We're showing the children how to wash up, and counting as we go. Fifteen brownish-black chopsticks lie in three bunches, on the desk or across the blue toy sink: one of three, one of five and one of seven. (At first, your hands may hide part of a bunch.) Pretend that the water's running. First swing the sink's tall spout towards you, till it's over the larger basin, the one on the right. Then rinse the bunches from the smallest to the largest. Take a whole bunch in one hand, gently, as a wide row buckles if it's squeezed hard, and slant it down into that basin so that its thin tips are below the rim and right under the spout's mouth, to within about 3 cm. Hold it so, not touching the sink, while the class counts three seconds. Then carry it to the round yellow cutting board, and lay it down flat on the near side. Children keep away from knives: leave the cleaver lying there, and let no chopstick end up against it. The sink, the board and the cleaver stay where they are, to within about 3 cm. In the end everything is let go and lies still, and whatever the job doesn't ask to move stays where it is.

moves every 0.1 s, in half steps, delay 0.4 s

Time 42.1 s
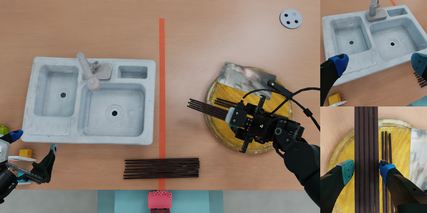C577 R561700288462585537535476591034e584624227 L425660270535550579593490465092e418614181

R517522503
R498516501
R496512501
R498506501500500500514
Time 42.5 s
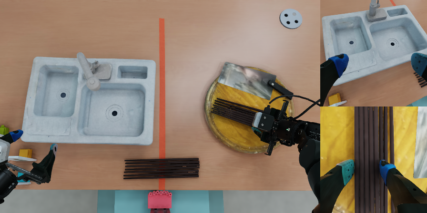C577 R575707288459585535534479592034e581628232 L425660270535550579593490465092e418614181

R498504501500500500508
R496502501
R494502499
R496502501
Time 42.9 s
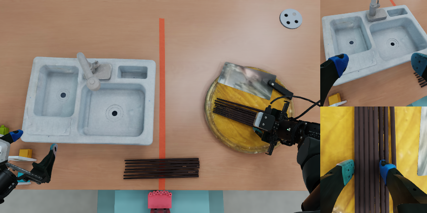C577 R576710288460585535535479591039e578630235 L425660270535550579593490465092e418614181

R497502500
R497502500
hold
hold
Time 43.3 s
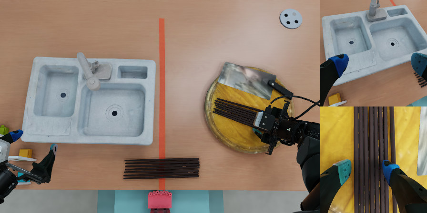C577 R576710288460585535535479591042e578630235 L425660270535550579593490465092e418614181

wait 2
R500486500
R500470500
R465464479504494502500
R430470455505488504500
R387480436501480509500
R376484435497480510500
R375494433493480508521
